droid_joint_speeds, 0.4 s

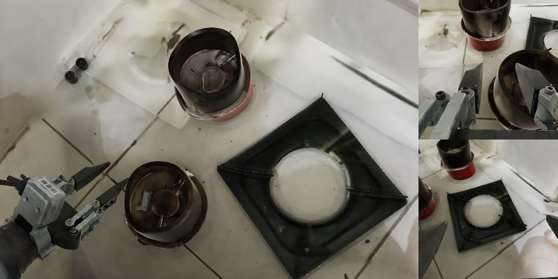R joints -125 56 43 123 19 -9 -18, 252 -239 254, 67 39 -63, 50 -86 0, 101. L joints 104 -68 -18 -107 -5 4 6, 296 119 163, 75 -38 -54, -44 -90 1, 35. Camera 182 -157 861, 25 21 -94, 22 -96 -16

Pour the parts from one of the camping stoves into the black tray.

[-0.05, -0.06, 0.06, -0.01, 0.03, 0.02, -0.08, 0.00, -0.05, 0.00, 0.04, 0.08, 0.03, -0.06, 0.01, 0.66]
